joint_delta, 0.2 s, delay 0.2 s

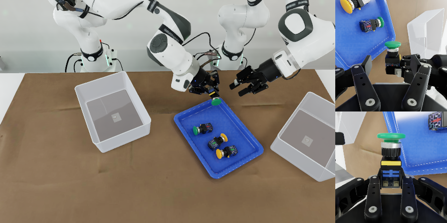R joints 3 27 51 -106 20 152 26, 439 198 161, -5 66 -75, 6 -75 -66, 32. L joints -10 -12 8 -130 -48 112 18, 493 266 224, 5 -70 -71, 5 -71 71, 66. Camera 1035 -26 874, -57 3 -82, 3 100 2

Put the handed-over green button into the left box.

R486527520521510509483469 L500507500507501498500501
